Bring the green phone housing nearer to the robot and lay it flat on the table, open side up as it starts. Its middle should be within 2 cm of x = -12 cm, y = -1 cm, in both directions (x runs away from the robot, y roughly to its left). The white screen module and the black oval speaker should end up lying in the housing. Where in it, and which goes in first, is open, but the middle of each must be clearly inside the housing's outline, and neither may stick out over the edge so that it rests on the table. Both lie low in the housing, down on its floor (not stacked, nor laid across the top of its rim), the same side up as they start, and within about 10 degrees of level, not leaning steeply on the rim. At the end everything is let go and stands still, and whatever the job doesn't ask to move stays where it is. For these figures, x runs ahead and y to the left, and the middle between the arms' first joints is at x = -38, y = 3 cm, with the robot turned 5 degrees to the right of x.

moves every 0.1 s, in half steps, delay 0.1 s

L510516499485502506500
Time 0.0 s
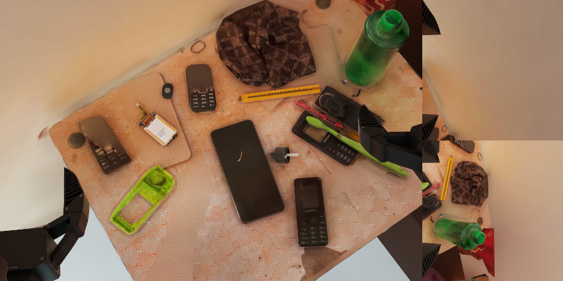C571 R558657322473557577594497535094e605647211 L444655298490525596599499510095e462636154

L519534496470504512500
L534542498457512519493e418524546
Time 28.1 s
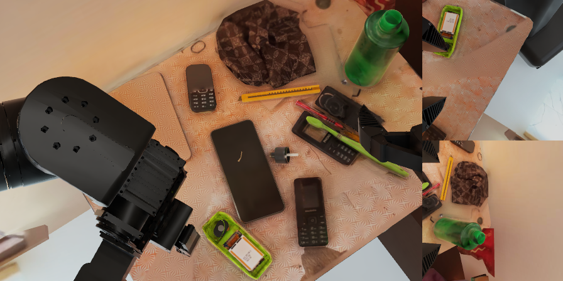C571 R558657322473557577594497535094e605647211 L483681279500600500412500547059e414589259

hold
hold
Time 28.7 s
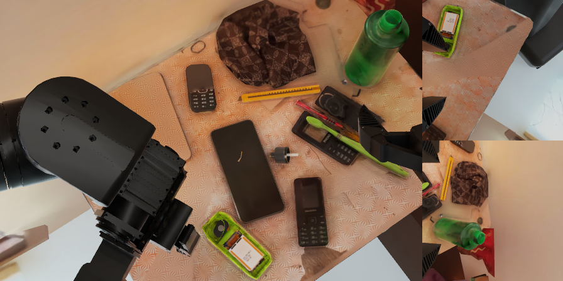C571 R558657322473557577594497535094e605647211 L483681279500600500412500547059e414589259

done
